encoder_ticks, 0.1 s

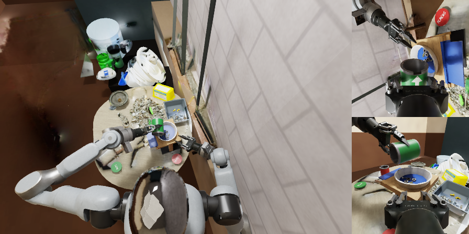R joints -85 68 30 123 1 -27 -52, 388 -58 183, 52 76 -39, 83 -56 1, 37. L joints 34 -15 21 -126 39 -16 22, 429 59 266, 43 -74 -51, 3 58 -81, 71. Camera -13 -34 1281, 45 -1 -89, -2 -100 1
1080,2826,2393,3445,2061,1743,1453,37,2439,1872,2286,612,2492,1861,2303,71

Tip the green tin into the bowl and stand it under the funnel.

1077,2825,2390,3443,2057,1737,1455,36,2439,1916,2277,610,2383,1855,2324,30
